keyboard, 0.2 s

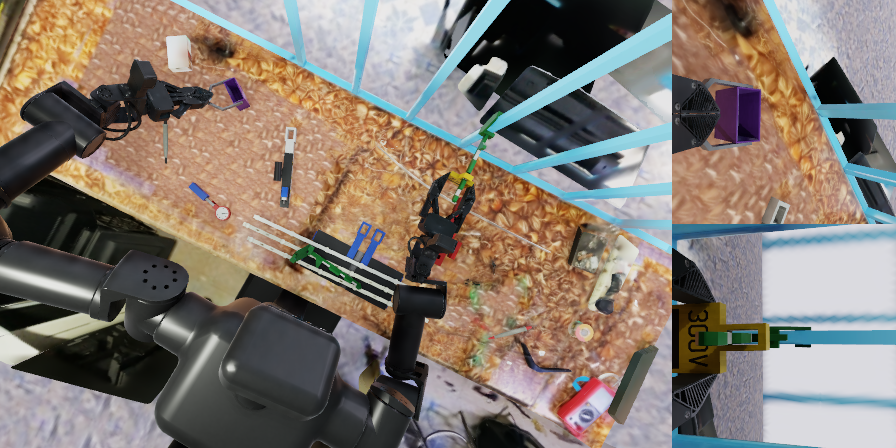R 322 851 97, 45 8 89, 89 0 -45, 62. L -350 901 330, 65 69 33, 45 0 -89, 0. Camera 996, 0 100 -2, 100 0 0

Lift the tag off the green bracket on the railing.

R> a6 s11 x42 L> a1 r4
